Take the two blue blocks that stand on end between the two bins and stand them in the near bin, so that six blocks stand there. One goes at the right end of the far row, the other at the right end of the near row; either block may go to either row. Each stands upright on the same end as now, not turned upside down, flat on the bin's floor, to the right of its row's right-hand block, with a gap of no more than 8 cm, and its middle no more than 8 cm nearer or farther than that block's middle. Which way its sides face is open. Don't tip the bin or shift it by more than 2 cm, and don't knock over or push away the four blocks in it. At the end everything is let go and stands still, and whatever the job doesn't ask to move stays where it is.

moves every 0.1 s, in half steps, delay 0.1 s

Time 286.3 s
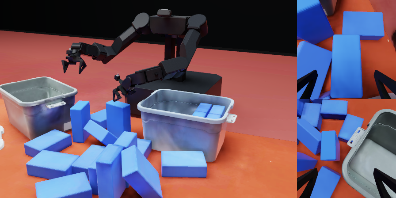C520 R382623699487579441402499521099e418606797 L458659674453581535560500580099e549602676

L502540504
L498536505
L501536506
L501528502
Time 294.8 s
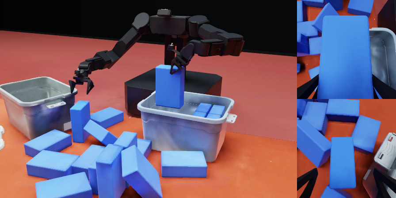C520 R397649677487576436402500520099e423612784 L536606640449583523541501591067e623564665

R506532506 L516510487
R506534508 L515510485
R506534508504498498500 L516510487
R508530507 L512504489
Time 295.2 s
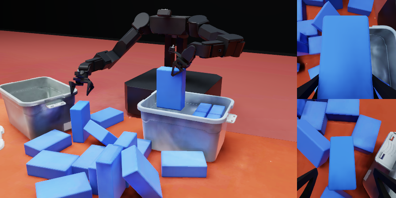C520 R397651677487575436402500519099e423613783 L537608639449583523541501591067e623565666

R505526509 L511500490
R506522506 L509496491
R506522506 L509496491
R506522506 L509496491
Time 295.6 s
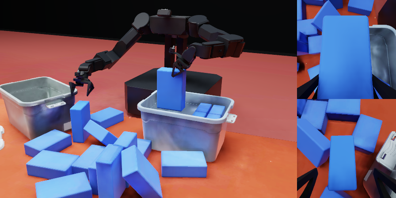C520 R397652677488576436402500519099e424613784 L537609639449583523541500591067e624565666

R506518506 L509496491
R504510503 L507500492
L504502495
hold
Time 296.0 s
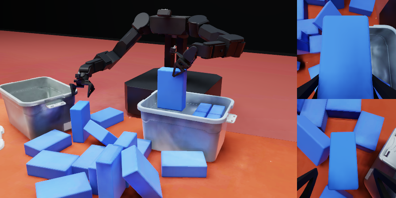C520 R397654678488577437402500519099e424614784 L538608638448582522540501592067e624565666

hold
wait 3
R500506491506500499500 L502528499
R500514482512500498500 L504558500
R499512473514500497500 L503578505506498499490
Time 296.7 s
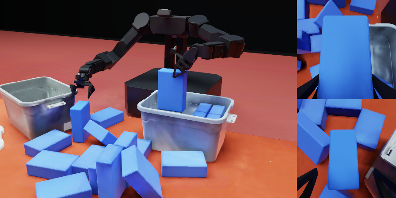C520 R398659678489580442402500519099e424613781 L540613637447583520539502592067e625568667

R494498472511500499500 L497578506
R492498480509500500500 L488562504
R493508486511500499500 L480560508
R496510484512500498500 L478566509
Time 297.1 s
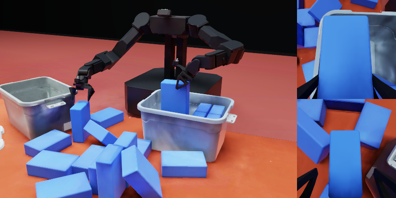C520 R398660674490585448402500518099e424611774 L542628637448583520538501593067e625577669

R495506482511500499500 L481566510
R495506482511500499500 L481568510
R493510488512502498500 L480568508
R494510489511502499500 L478564509505500504490
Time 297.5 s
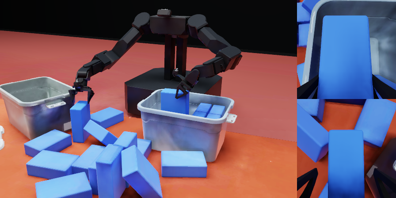C520 R398663672492589456402500518099e425609768 L543642637449583520538501593067e622586670

R496512488 L476566510505500504490
R494514492 L477568508
R494516497 L476564510505502504490e470526498
R495512496 L477558512e469514494
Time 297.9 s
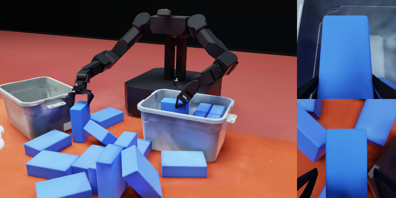C520 R398668671492591458402500518099e426608764 L542655637446582521536501593067e619593671

R497508495 L485554510
R496502493 L481544510
R494500494 L474534511
R494498494 L477532517
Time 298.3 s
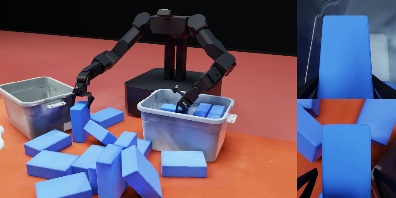C520 R398671671492591459402500518099e426609763 L542663636446582520537502593067e616595671

R496496493 L482532517
R496494493 L482524517
R496496493 L479520516e482496491
R494500494 L478518514e481496490
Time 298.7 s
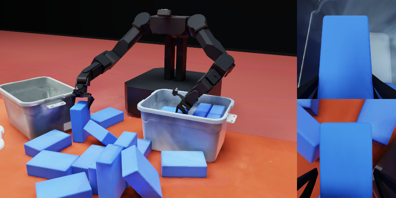C520 R398672671492591459402500518099e427609762 L542667636446581520536501593067e615596671

R497504495 L488518511501506497490
R495506496 L479504500
R494502494 L475502500
R494496494 L473498501
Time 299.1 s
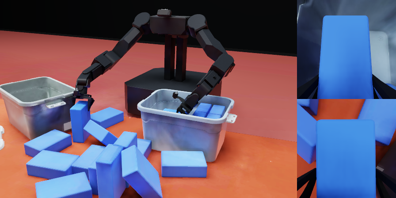C520 R398675671492591459402500518099e427609762 L544671638447582522537499593067e614596671

R496490493 L472496499
R496488493 L470496500
R495488491 L470496500
R496490493 L472496499
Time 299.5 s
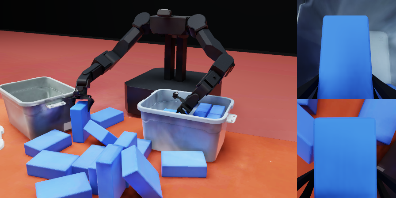C520 R398674671492591459402499518099e427608761 L543671638447582522537498593067e614596671

R498494496 L473496501
L476496501
L476496501
L476496501
R501502502502500499460 L474496502499502503534
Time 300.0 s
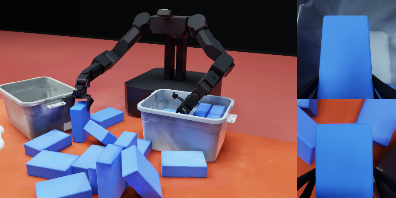C520 R397673670492590458402499518099e427608761 L543671638447582522537499593067e614596671

R500500500502500499460 L476496501498502501534
R500500500502500499460 L475496504499504503529
R500500500502500499460 L488494504501504502509
R500500500500500500460
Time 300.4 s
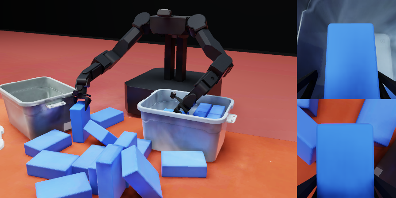C520 R397673670492590458402499518067e427608761 L540670638446581522538500592099e612596670

R500500500500500500460
R500500500500500500460
R500470500 L503494501
R500440500 L502484499
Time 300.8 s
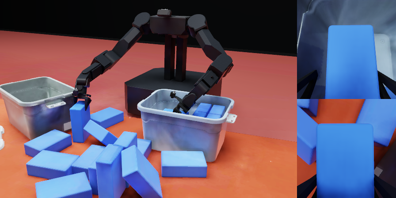C520 R398673671492592461402499518067e427608761 L540670638447582522539500592099e612596670

R499436494 L499480498
R492424493492500502490 L498476496
R488420502 L501474497
R489406497492500502490 L505470493
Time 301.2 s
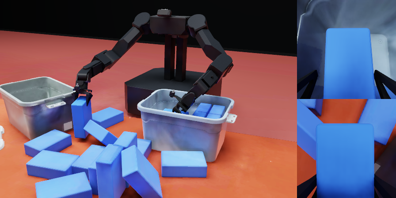C520 R400663671493593463401499517067e425607763 L539669640448582524540498592099e612596670

R490428494492500502490 L508474489
R491424491491500500490 L509472486
R490414494493502499490 L506468490
R485394492490502503490 L508464489e520474496
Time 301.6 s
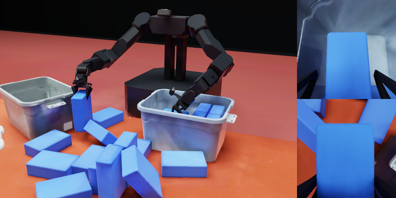C520 R401653671494593464401500516067e424606765 L539666640448582524540498592099e613594670

R485412490488500504490 L508470489e518474495
R488416490490500503490 L515476490
R492418497 L515478499
R488400495492502502490 L512472498
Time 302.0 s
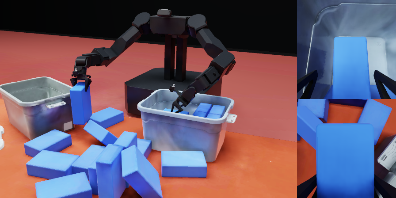C520 R400641671494593464401500516067e422603765 L538660639447581523539499592099e615591669

R487412493488502504490 L512476493
R493416495490496503490 L514476493
R498420501496490500490e471454509 L515474494
R495402498492488502490e466440509 L517470493
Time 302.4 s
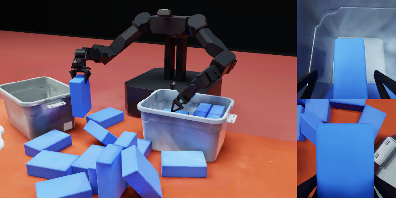C520 R401628670498592461401503514067e419598765 L539656638447581523539499592099e616589669

R485418501493492508490 L517478493
R509430500495490503490 L518480495e517472498
R530434500498484501490 L518476495e519468497
R534416496495482503490e476446506 L524470490
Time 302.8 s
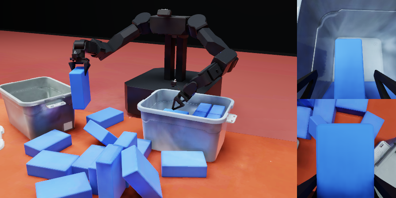C520 R402617671498593462400501506067e415591765 L541652638447582523539499592099e618586668

R521426493490488503490e473440510 L519478492
R521440505496488509490 L520484496
R543456509498486501490 L522480495
R564450502496482502490 L526474489
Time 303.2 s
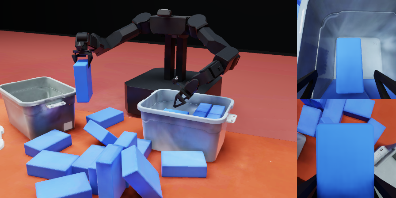C520 R409606670502592461400500497067e413583765 L543649637447581524539499592099e620583668

R546456498494486501490e486460507 L521478489
R551462498494484501490e485456506 L522482491
R550468510499486507490 L526482493e516472501
R567472507496484502490 L528478490e521468500
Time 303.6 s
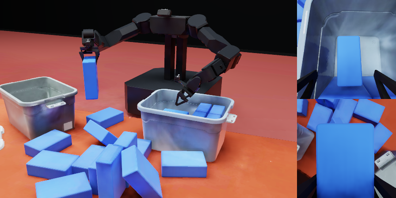C520 R420601670505592461401500487067e412579764 L545646636447581524540499592099e621581668

R557476501496484500490e492470502 L527482488
R557484501497484499490e491464500 L523484492
R560484507498484505490 L524486494
R568484509496484502490 L532482488
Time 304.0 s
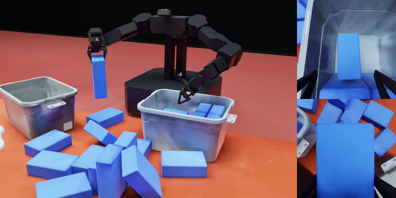C520 R432600670509592461403500477067e411576763 L548643635447582524540499592099e623577668

R555486505496486500490 L529486487
R558492503497486499490e496466493 L528486485e514474501
R575496501499482498490e497460486 L530484484e514472501
R579490508500478504490 L542486480495496496500
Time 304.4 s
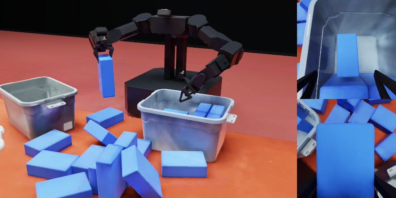C520 R444600670513592463405500467067e411574762 L550640634446581524541500591099e624575668

R555486505497486499490 L535492484498494496500
R564488500497486499490 L532492488
R575488501497484499490e504464478 L531488486
R590490503497478499490e507454471 L536484483
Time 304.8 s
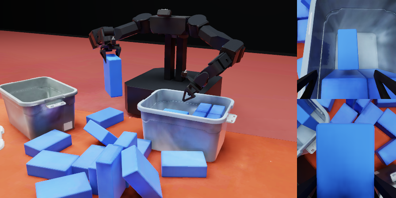C520 R455600670518591464408502460067e412570758 L554639633447581524540499592099e625572668

R557486506497482504490 L534488482e513472502
R558490503497486499490 L531488481e512470501
R570492504499484498490e510472472 L537488485
R590490504497478499490e516462462 L538490487
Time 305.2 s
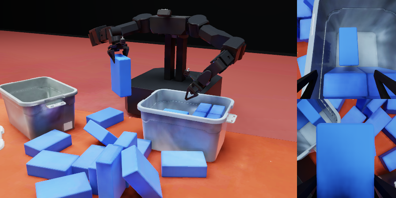C520 R466599670521592466413502451067e414565753 L557636631447581524540500592099e626569668

R561488504496484502490 L535494486
R559490505497486499490 L532488483
R568494505499484498490e517474468 L532484483e510472502
R589492505499478498490e525468457 L534480480e511468503
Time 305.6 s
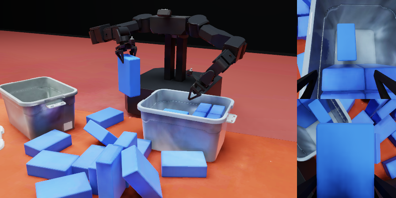C520 R478599670524591467418501443067e417561747 L560635630446581525540499592099e627567668

R562488506498482501490 L536488483
R559490505499486498490 L535494489
R566494506499486498490 L537494489
R587492506497480499490e533474455 L537486485
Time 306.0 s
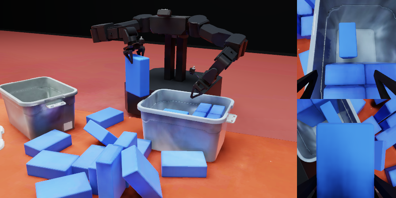C520 R490599670526592470424500435067e421557740 L565633628448582524541499591099e627564668

R567490507497482499490e526466468 L530486484e508472503
R556488507498484501490 L530486484e507468501
R565492504499486498490 L538488487
R581494503499482498490 L539490488
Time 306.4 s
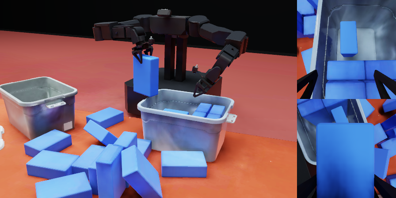C520 R502599671529592472431500428067e427554733 L568631626447582524540500592099e628560668

R564492505499484498490 L533492489
R553492502499488498490e529478473 L532488488
R558492499499488498490e536474470 L534486487e506472503
R571492497498484501490 L536482483e504466503
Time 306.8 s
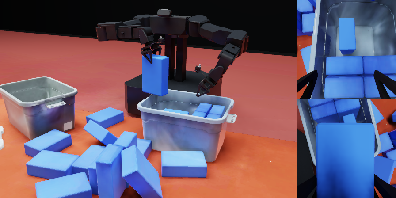C520 R514599671531592475439499421067e434553726 L571629625446581524540499592099e628558668

R563494503501486497490 L535488486
R556494502501488497490 L534494491
R558494499499486498490 L536494490
R571494497499484498490 L538488487
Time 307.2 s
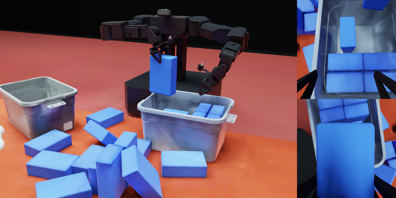C520 R527599672534592479447500415067e442552720 L575627623448582524541499591099e627554668

R559494500499488498490 L532488488e504474503
R554502499499490498490 L533490489e502472504
R557508497499486498490e545492474 L538488491
R563512496502486499490e553494472 L539490488
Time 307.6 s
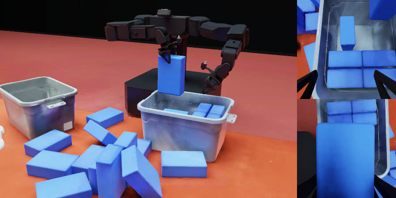C520 R539600672537591482456500410067e451552715 L578625622447582524540499591099e627551667

R553506502500488500490 L531492490
R533516498 L528492492
R519526497 L528494492
R514530497 L528494492e498478501
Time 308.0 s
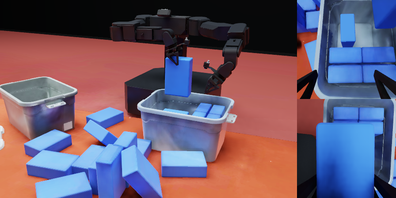C520 R547602672537591484462499408067e458552711 L581623620447582524540499592099e627549668

R517528502 L526494493e498476501
R517520502 L522494495
R511516499 L516496496
R509514500 L516498496
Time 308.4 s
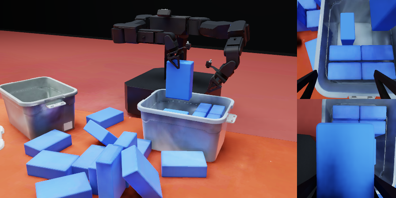C520 R549607672537592484462500407067e459554710 L583623620447582523539499592099e626546667

R510514502 L515496494
R512514501 L515498494
R512514501 L515498494e496486500
R509510500 L512498496e496486500
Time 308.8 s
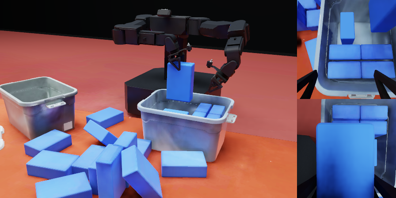C520 R551609672537592484462500407067e461556709 L585622619448582523539499592099e626546667

R504504500 L510496497
L504498498
L504500498
hold
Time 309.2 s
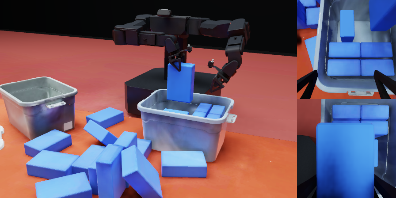C520 R551610672537592485462500408067e461556709 L586622619448583522539499592099e625544667

L504500498
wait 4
R500530500
R500558500
R496580505
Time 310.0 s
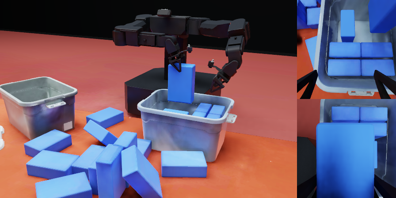C520 R552615672538591483461499408067e461560709 L586622619448582522538499592099e625544667

R496582505
R496566502502500499490e500554504
R496566500e501558506
R498572501
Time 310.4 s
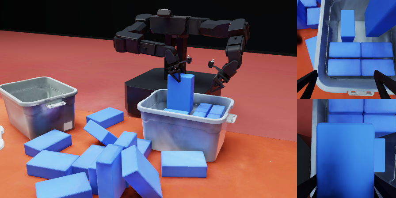C520 R552630673538591484462500407067e462569710 L586622619448582522538499592099e625544667

R495568498
R492572497
R496574500
R498572501e510554511
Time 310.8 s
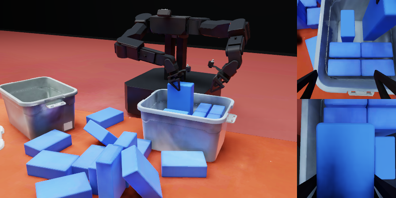C520 R551643672539591483461500408067e464579711 L586622619448582522538499592099e625544667

R501570502e513556511
R506572503
R504564498
R500560500
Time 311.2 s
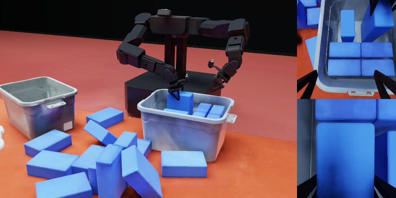C520 R551658672539591484462500408067e466588713 L586622619448582522538499592099e625544667

R499550498
R501544502e512534510
R504534503e510530511
R505526502
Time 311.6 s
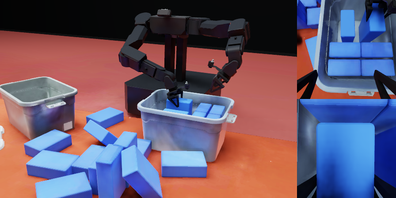C520 R550668673538591485462500408067e469592714 L586622619448582522538499592099e625544667

R504514495
R504508495
R504508498
R504510498
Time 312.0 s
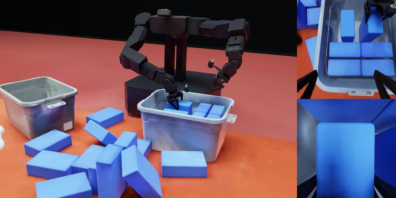C520 R550670672538591484461500408067e470595715 L586622619448582522538499592099e625544667

R505514502e506518506
R506516503e506520508
R507508505
R506502503
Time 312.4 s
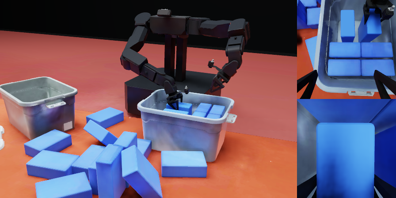C520 R550672672537591484462499408067e470597716 L586622619448582522538499592099e625544667

R506502503
R506502503
R506502503
R506502503
R506502503
R506502503
R506502503
R506502503501498497534
R506502503501498497534
R505502504500500500529
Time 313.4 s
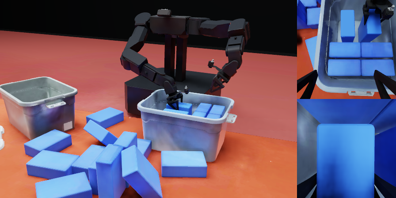C520 R551673672539591484462501408091e471597716 L586622619448582522538499592099e625544667

R499498498498500501509
R497496499
R496496497
R496498497
R496472497
R496446500
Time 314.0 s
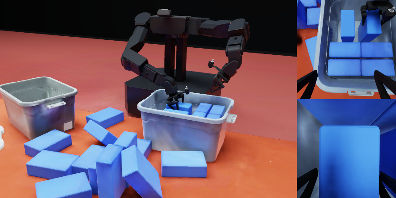C520 R551673673538591485462500407098e470597716 L586622619448582522538499592099e625544667

R500410500
R488400499
R477400508e447474507
R473400514e446478513
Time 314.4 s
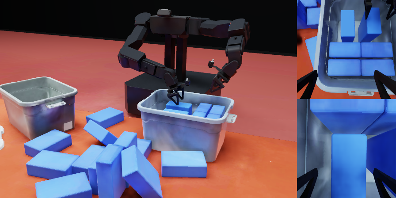C520 R549656673537592484463499407098e464592716 L586622619448582522538499592099e625544667

R474400518
R466400518
R478434509
R493472504
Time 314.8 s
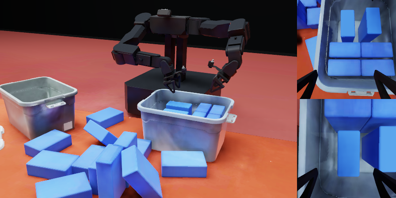C520 R544639676539591483463499407098e456587717 L586622619448582522538499592099e625544667

R500496504
hold
R500500504
R500500504
hold
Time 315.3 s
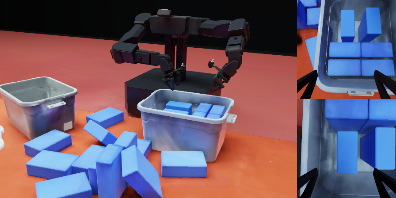C520 R544639676539591483463499407098e455586717 L586622619448582522538499592099e625544667

hold
hold
hold
hold
